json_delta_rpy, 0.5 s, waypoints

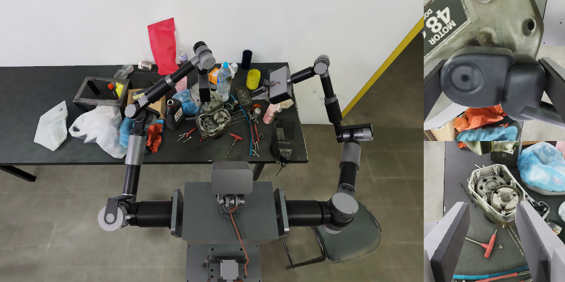R 534 -148 404, 9 74 -66, 99 -12 0, 27. L 525 86 388, -1 -2 -100, -100 -7 1, 54. Camera -150 41 1261, 46 2 -89, 0 -100 -2

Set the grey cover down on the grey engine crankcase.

{"right": {"position": {"x": 0.0, "y": 0.1, "z": 0.1}, "grip": 0.32}, "left": {"position": {"x": 21.2, "y": 3.6, "z": -39.5}, "rotation": {"roll": -0.5, "pitch": -0.6, "yaw": -30.8}, "grip": 0.15}}
